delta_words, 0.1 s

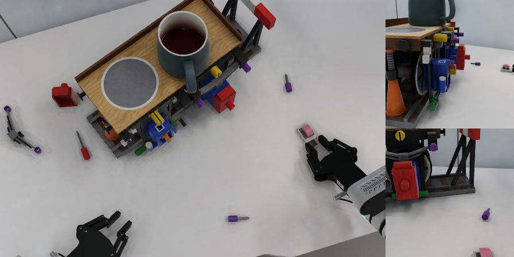R 233 908 248, -42 50 75, 87 0 49, 24. L -126 879 102, 61 33 72, 77 0 -64, 20. Camera 922, 0 96 30, 100 0 0

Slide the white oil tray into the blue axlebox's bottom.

R close 3 L tipaway 0 open 1
